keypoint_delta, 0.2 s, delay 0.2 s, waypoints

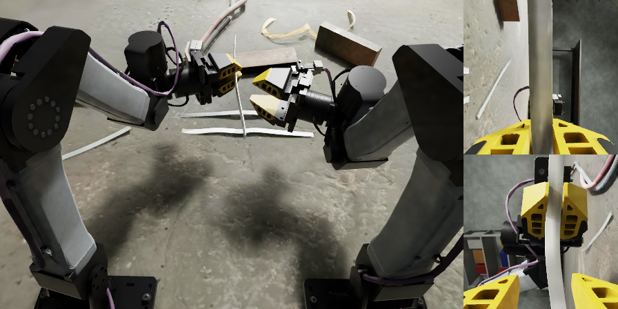R 45 382 410, -94 -6 34, -7 100 0, 39. L 4 390 479, 93 6 36, 4 -100 8, 13. Camera 564, -1 82 57, 100 1 0

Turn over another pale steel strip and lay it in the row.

R582507478556563603579570581 L520463470495575491481545506
